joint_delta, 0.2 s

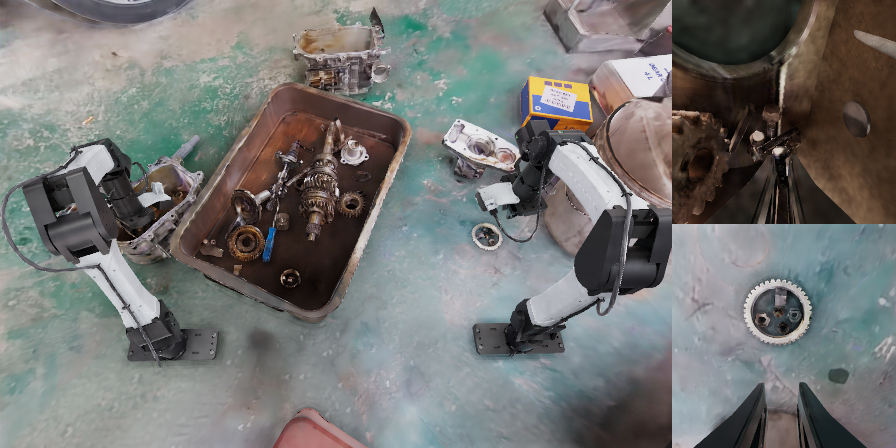R joints 0 92 73 -72 1 -102, 279 -401 125, -1 -1 -100, 98 21 -1, 22. L joints 20 115 82 -78 -4 55, 260 507 56, -37 -6 -93, -54 -80 26, 11. Camera -170 23 928, 47 0 -88, -2 -100 0

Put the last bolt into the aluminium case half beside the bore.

R500500500500500500499 L500497505492500500513
